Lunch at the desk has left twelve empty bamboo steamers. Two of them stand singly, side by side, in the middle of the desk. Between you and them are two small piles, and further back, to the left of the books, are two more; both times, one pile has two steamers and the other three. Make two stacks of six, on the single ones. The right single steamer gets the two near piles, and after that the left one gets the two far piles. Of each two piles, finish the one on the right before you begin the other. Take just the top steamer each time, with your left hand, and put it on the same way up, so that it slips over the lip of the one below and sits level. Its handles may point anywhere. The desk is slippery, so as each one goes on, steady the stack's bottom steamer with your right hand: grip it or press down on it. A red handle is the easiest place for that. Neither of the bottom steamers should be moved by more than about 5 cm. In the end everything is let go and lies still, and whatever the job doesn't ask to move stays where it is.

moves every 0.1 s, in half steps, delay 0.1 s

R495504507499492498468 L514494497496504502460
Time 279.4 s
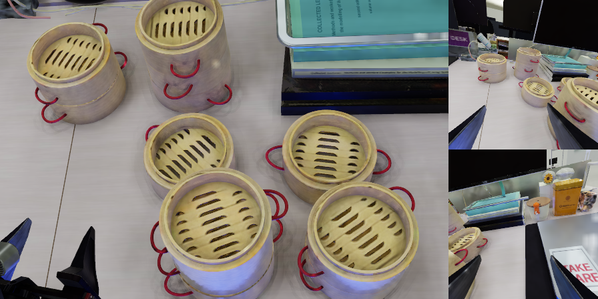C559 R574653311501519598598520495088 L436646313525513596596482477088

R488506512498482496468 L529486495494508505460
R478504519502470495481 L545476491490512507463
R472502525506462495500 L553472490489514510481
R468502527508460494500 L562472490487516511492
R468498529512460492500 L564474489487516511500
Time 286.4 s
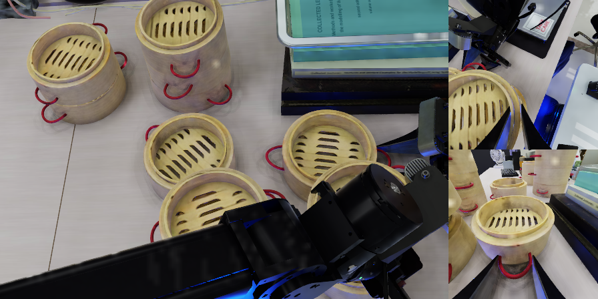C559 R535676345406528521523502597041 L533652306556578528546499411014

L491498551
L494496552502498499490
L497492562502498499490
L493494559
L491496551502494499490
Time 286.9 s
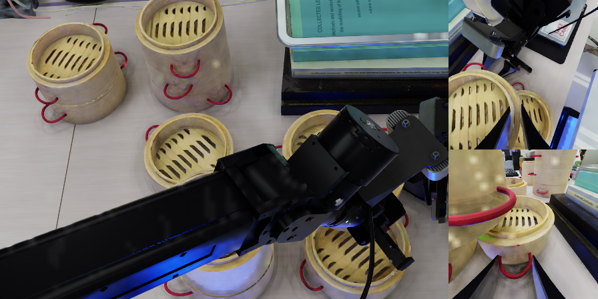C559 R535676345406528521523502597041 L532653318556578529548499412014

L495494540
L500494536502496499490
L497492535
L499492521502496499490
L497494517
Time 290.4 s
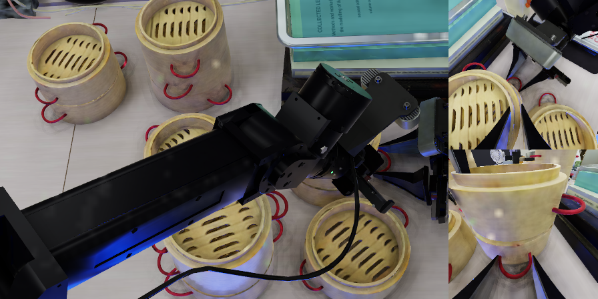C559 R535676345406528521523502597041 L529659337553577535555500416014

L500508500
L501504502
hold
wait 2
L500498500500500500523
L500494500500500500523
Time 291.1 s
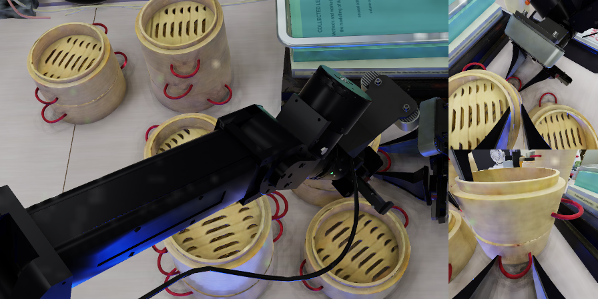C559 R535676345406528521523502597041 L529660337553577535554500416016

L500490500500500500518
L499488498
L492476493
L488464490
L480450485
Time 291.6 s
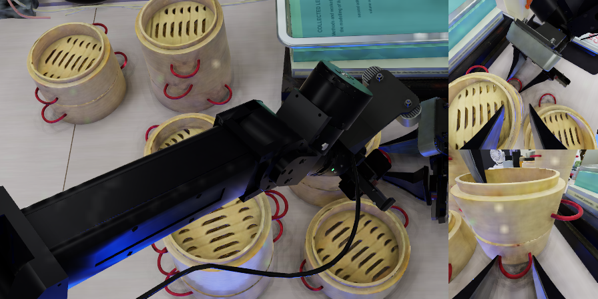C559 R535676345406528521523502597041 L529657337553577535554500416036

L473446482
L474464466
L483480451
L490502434496502502500
L495512427
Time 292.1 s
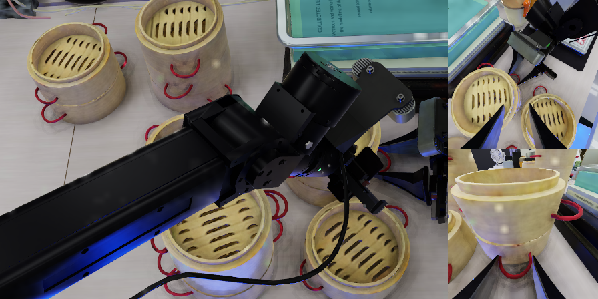C559 R535676345406528521523502597041 L525648331554577535554501416036

L500518427498502501500
L503520429
L502514450
L503516452500498500500
L503522447
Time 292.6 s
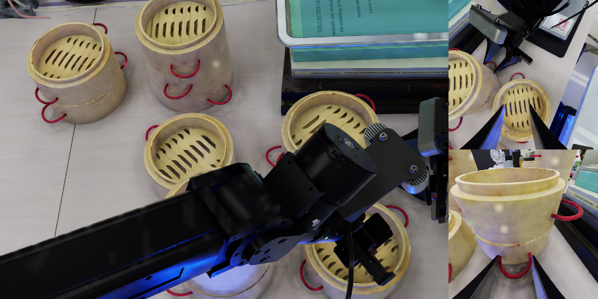C559 R535676345406528521523502597041 L526653315554578532551500414036

L502520450500500500500
L502516459
L500512469
L500514469500498500500
L500512473
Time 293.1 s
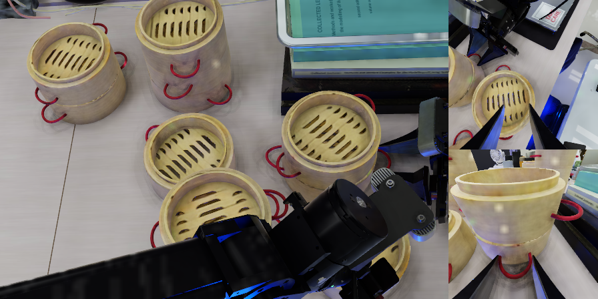C559 R535676345406528521523502597041 L527658304555578532550500413036

L498506483
L498506487
L498506487
L497506486500500500500
L497506484
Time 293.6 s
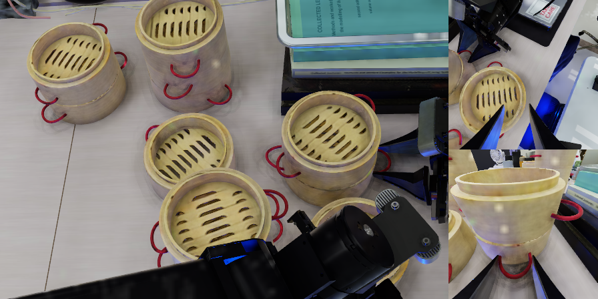C559 R535676345406528521523502597041 L527660300555577531549500413036

L497506486
L497506486
L496504491
L496500497
L496498500
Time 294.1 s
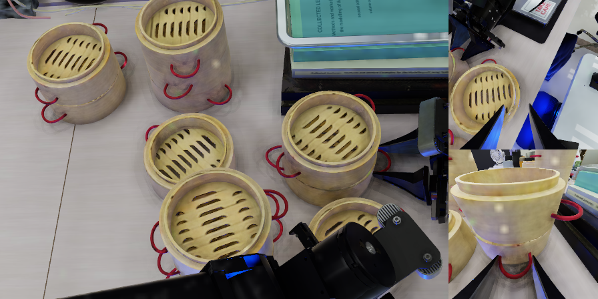C559 R535676345406528521523502597041 L528661297555577531549500413036

L496498500
L496498500
L496500500
hold
L497502499
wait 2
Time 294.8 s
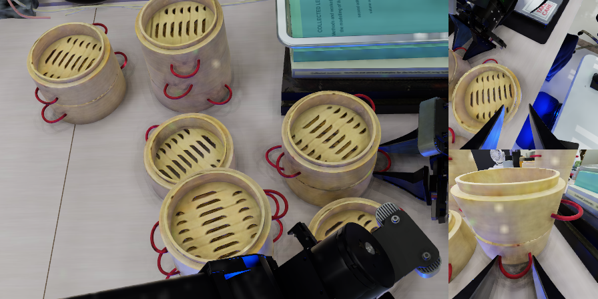C559 R535676345406528521523502597041 L527661297555577532550500413036

hold
hold
L509514505
L518530509
L528546515
L531544518
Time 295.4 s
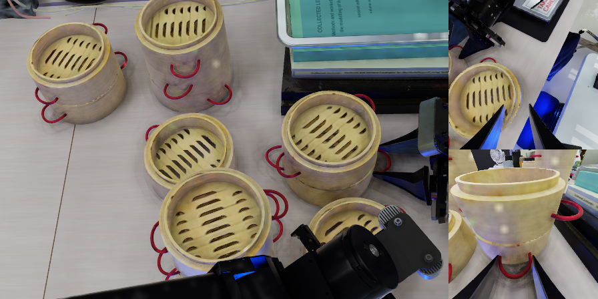C559 R535676345406528521523502597041 L528664297555578531550500413036

L526530516
L522518514
L520516510
L512510507502502499494
L507504505500502500494
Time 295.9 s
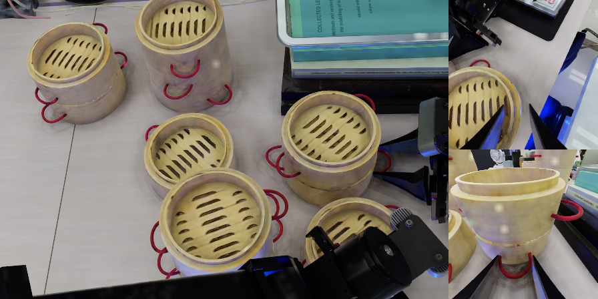C559 R535676345406528521523502597041 L533672300554578532550500413035

L506498504
L504502503
L503504501
L502504499
L500502500500500500469
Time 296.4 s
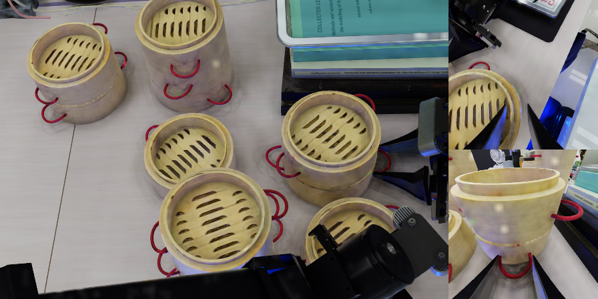C559 R535676345406528521523502597041 L534672300555578532550500413031

L500502500500500500469
L500502500500500500483
L500502500500500500486
L500502500500500500486
L500502500500500500486
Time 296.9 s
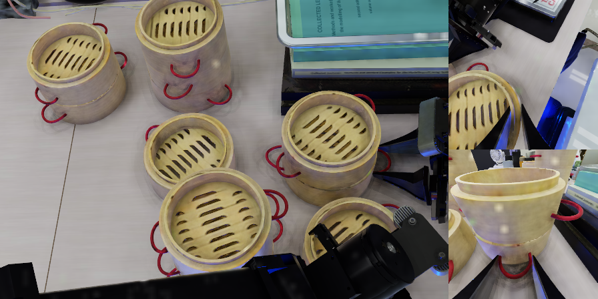C559 R535676345406528521523502597041 L534672301554578532550501413014

L500488500
L500476500
L500466500
L501454502
L504462503
L504476503
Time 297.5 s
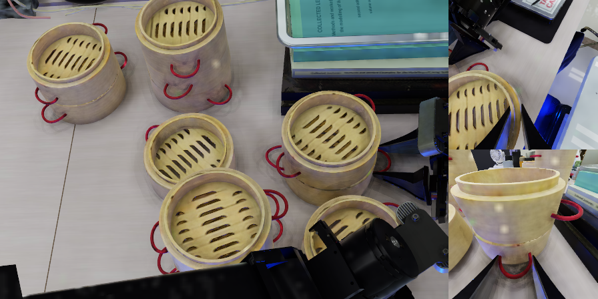C559 R535676345406528521523502597041 L533668300554579531549500413014

L503488501
L504486503
L504486503
L504486503
L504486503
L504490503
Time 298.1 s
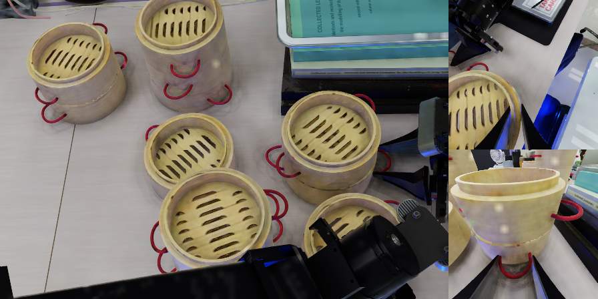C559 R535676345406528521523502597041 L533667300554578531549500413014

L501496502
hold
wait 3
L502484495
L505468487
L505450487500498500490
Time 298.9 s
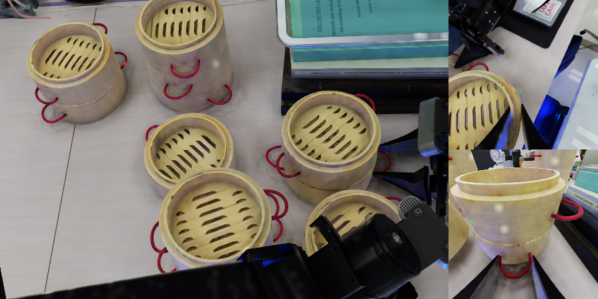C559 R535676345406528521523502597041 L534665300554578532550501413014

L505442487
L501438493
L496436502499496503490
L493438512
L493442521
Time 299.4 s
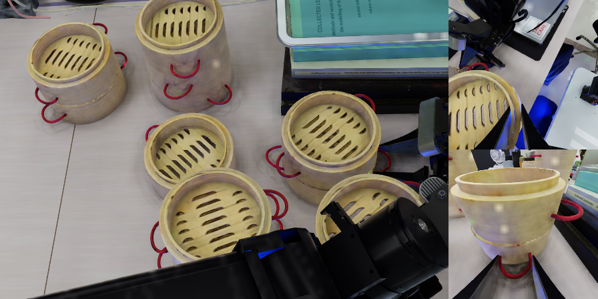C559 R535676345406528521523502597041 L536649299555577533550500414014

L489452537
L490462543
L488480553496502506490
L486490558496504506490
L485500565497502504490
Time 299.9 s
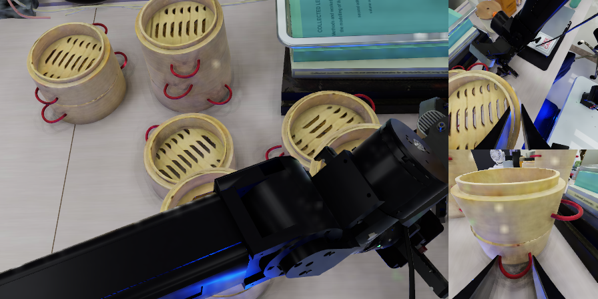C559 R535676345406528521523502597041 L534637309555576534552500415014

L486506567
L489512568497500504490
L488516566498498501490
L490524561498494501490
L493524554498494501490
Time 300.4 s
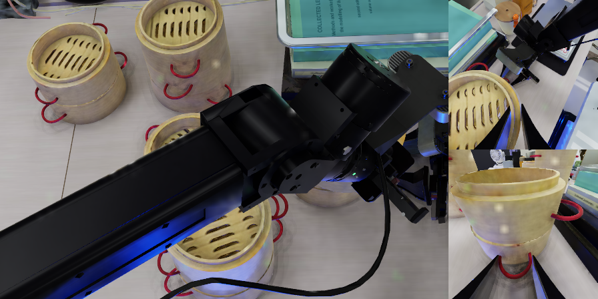C559 R535676345406528521523502597041 L530638326553577536555501417014

L501516533
L500514527499498498490
L502516526499498498490
L500516522
L500516513
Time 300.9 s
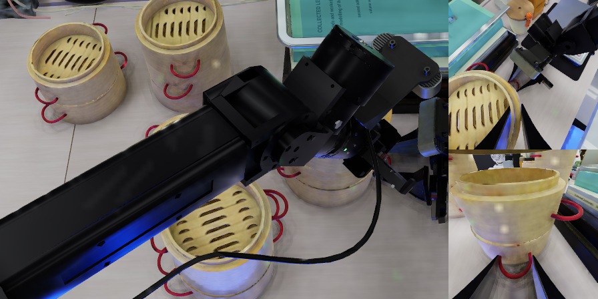C559 R535676345406528521523502597041 L529642334551578537559500419014

L501516506
L500522504
L499526503
L504520503
L504518505
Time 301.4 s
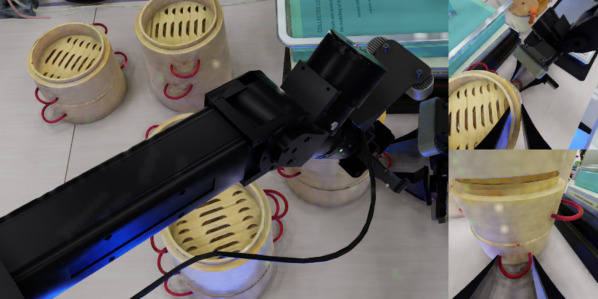C559 R535676345406528521523502597041 L529645336551577538559500420014

L503520505
L501524506
L501520506
L502514504
L502510499
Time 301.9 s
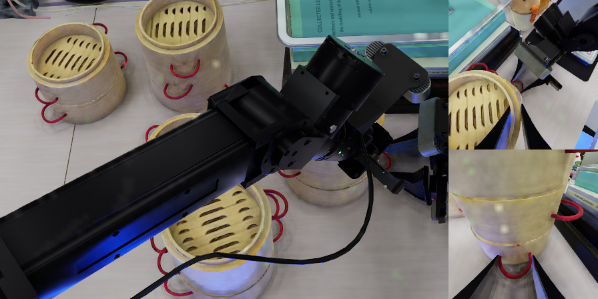C559 R535676345406528521523502597041 L529648337551577538559501420014

L502508499
L502508499
L502506499
L502504499
hold
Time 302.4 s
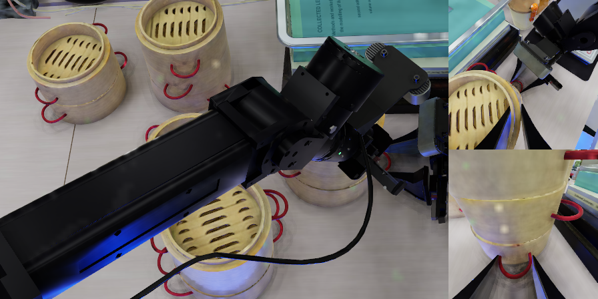C559 R535676345406528521523502597041 L529648337551577537559500419014

hold
L500500500500500500523
L500496500500500500523
L500492500500500500518
L499488498
L493478495
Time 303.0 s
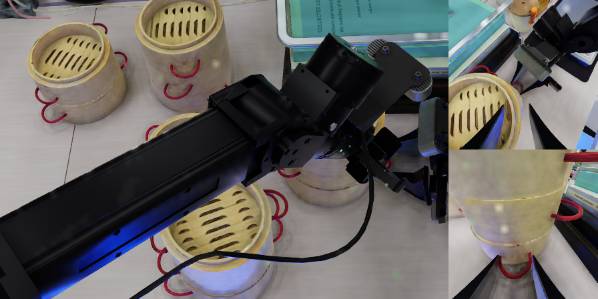C559 R535676345406528521523502597041 L529647338552577538559500419035

L488466490
L479458484
L472450478
L460456468
L450468457
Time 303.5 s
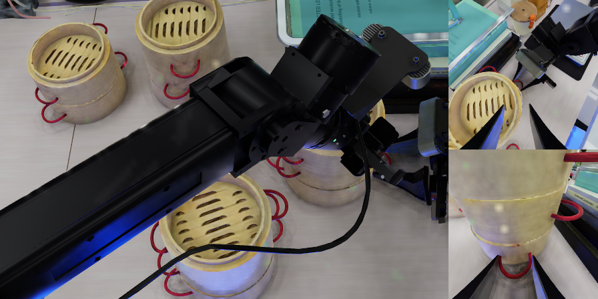C559 R535676345406528521523502597041 L526638335552577538559500419036

L443482448
L441492444
L458496460
L461498461
L450502453
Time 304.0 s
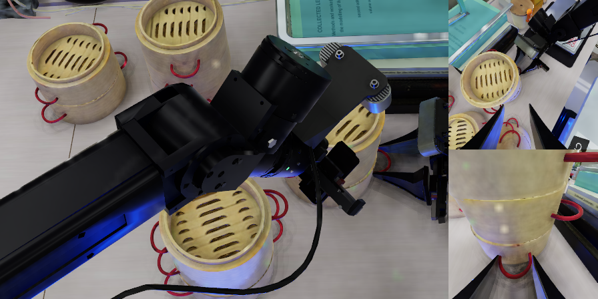C559 R535676345406528521523502597041 L515634326552577538559500419036

L453498454
L456498455
L449506449
L451506455
L452506457
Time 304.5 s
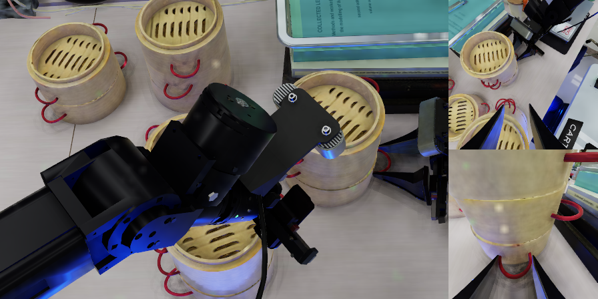C559 R535676345406528521523502597041 L503634314552577537558500418036

L450512453
L457510457
L460510464497496504500
L465512468497496504500
L466512472
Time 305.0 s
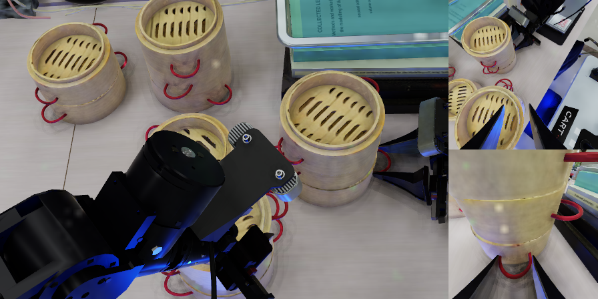C559 R535676345406528521523502597041 L494634305553576538558500419036

L473512477
L480510483
L484510486
L482510486
L482510486
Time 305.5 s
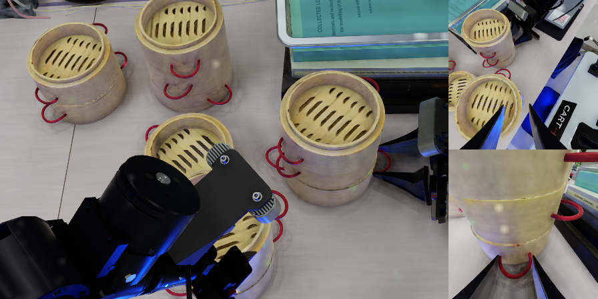C559 R535676345406528521523502597041 L490635301553576538558500419036

L482510486
L484510486
L485510487
L488508490
L491508495
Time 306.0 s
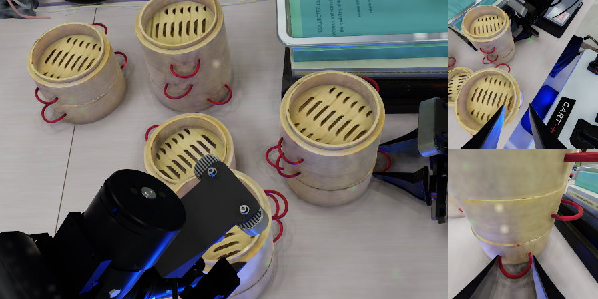C559 R535676345406528521523502597041 L487635299553576538558500419036

L494508496
L494508496
L494508496
L494510496
L495506498
L497504499
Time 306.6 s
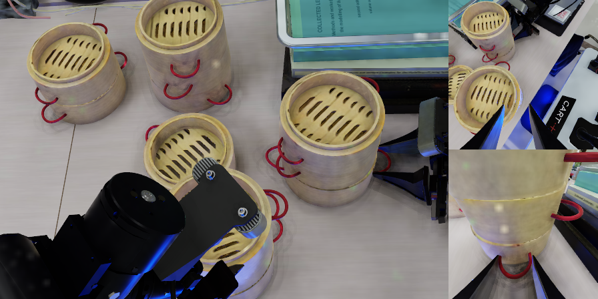C559 R535676345406528521523502597041 L487636298552577538559500419036

hold
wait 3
L507518505
L515538513
L524548522
L529542524
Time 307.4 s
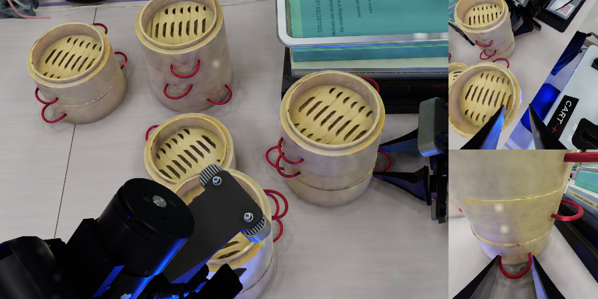C559 R535676345406528521523502597041 L487640299551578537559500419036

L525526519
L518518514
L515516513
L511510508502500499494
L506502504501500497494
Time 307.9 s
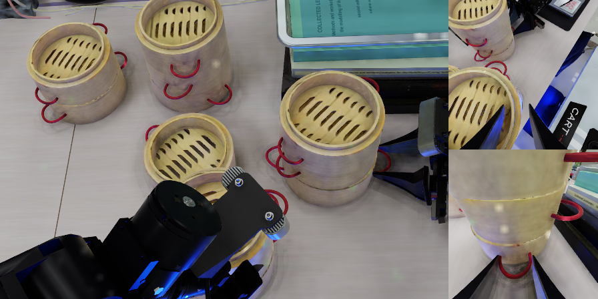C559 R535676345406528521523502597041 L491649302551578537559500419035

L504498503
hold
L503496501
L501496502
L501498502500500500469
L501498502500500500469
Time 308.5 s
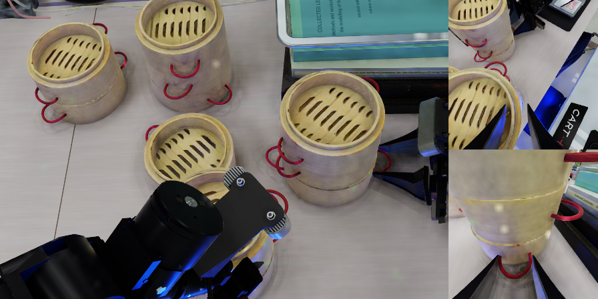C559 R535676345406528521523502597041 L492649303551577538559500420024

L503498501500500500483
L500500500500500500486
L500500500500500500486
L500500500500502500486
L500488500
L500474500
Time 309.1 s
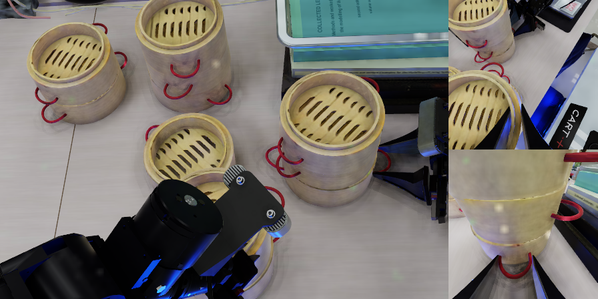C559 R535676345406528521523502597041 L492648303551577538559500420014

L501464502
L501462502
L500476500
L500490500
hold
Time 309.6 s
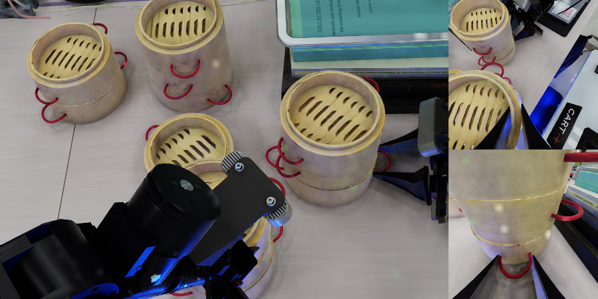C559 R535676345406528521523502597041 L492643303551577537559500420014

L500496500
L500496500
L501496502
L500496500
L500496500
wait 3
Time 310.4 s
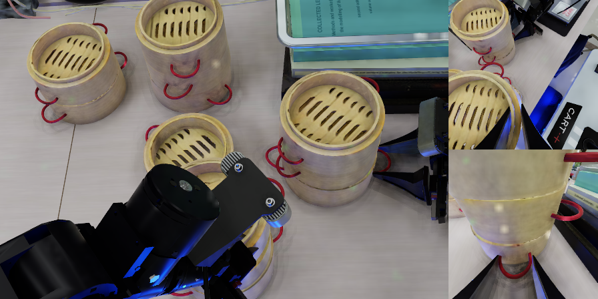C559 R535676345406528521523502597041 L492642303551577537559500419014

L511488508
L520476517500498500490
L531466527
L533466531498496501490
L541464538
L545464542499494503490
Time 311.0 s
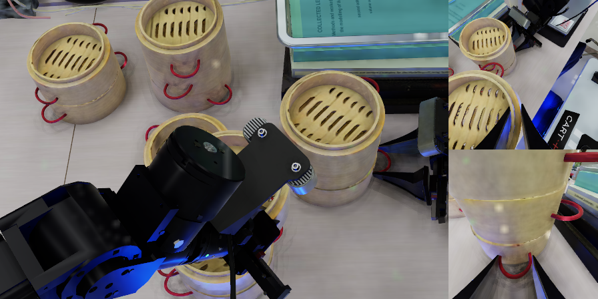C559 R535676345406528521523502597041 L499635308552576538559500420014

L549472545499494503490
L547478546499494503490
L533488531
L533492535
L542494544
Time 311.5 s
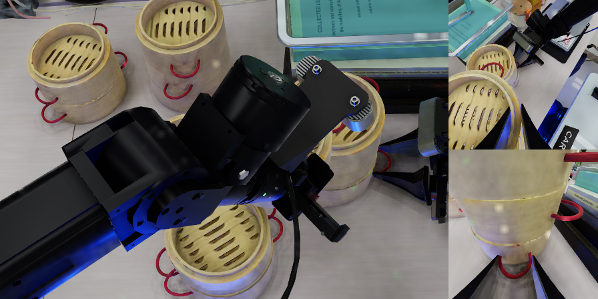C559 R535676345406528521523502597041 L511628318551577539561500421014

L535498536
L536504533
L544506541
L534508533
L530514530
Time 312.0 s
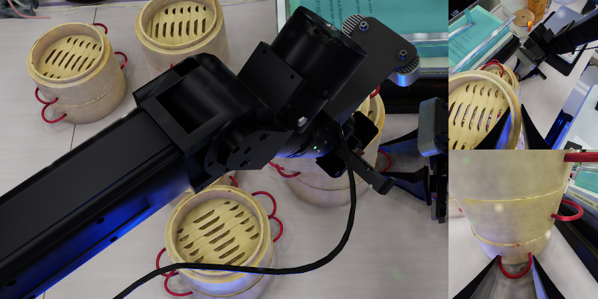C559 R535676345406528521523502597041 L521627328550577540562500421014

L536512533
L528514526
L520520519
L521514521498498501490
L518512518
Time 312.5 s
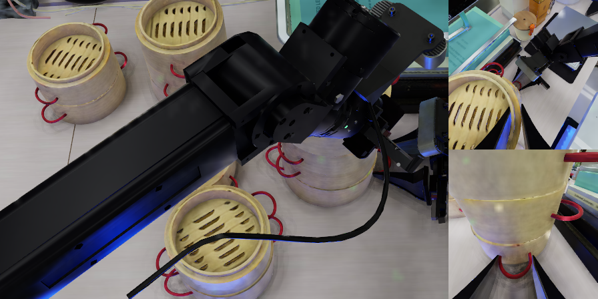C559 R535676345406528521523502597041 L528630335550577540562500422014

L504516509
L496516506
L496518506
L497516504
L501512502
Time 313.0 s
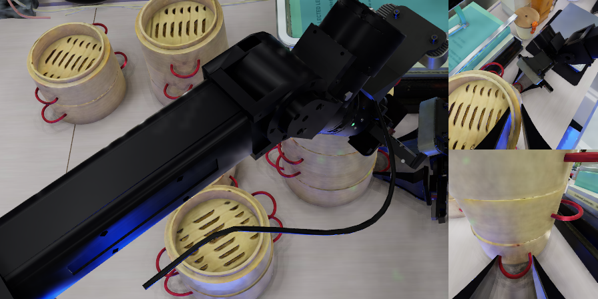C559 R535676345406528521523502597041 L529635337549578539563500422014

L501508502
L500510504
L500510504
L500506504
L501506502
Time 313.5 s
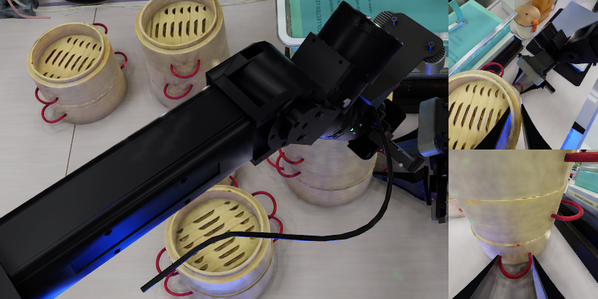C559 R535676345406528521523502597041 L530637337549578539563500422014

L498506501
L497506499
L497506499
L497508499
L497506499
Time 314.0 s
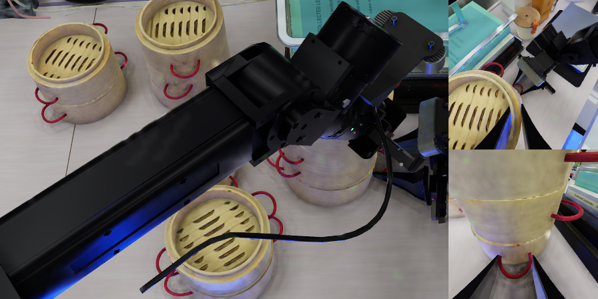C559 R535676345406528521523502597041 L530637338550577540563500422014

L498506501
L498506501
L498506501
L497506499
L497504499
L498506501
L498504501
L500500500500500500523
L499498498500500500523
L500492500500500500518
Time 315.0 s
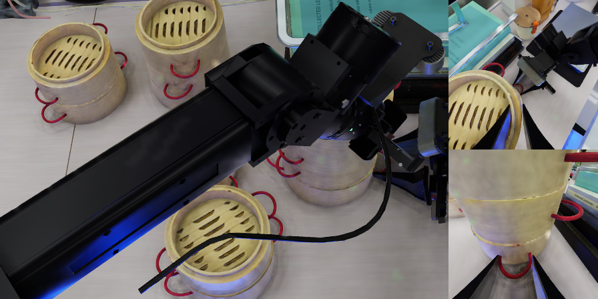C559 R535676345406528521523502597041 L530637338550577540563500422025

L502482499
L498466496
L496450493
L489442486
L481440480
